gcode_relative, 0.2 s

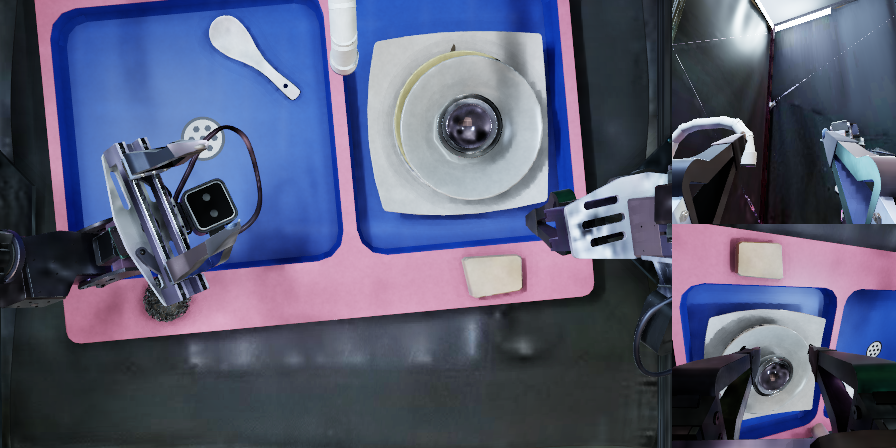R -1 -214 216, -7 37 -93, -16 91 37, 36. L 23 93 313, 31 -70 65, -92 -40 2, 62. Camera -2 0 859, -1 -1 -100, 0 -100 1

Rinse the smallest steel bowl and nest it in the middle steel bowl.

T1 G91 G1 X-4.8 Y-1.4 Z1.9 A0.0 B0.0 C0.0 S37.5
T2 G91 G1 X-0.6 Y0.1 Z-0.5 A0.3 B0.0 C0.0 S62.8
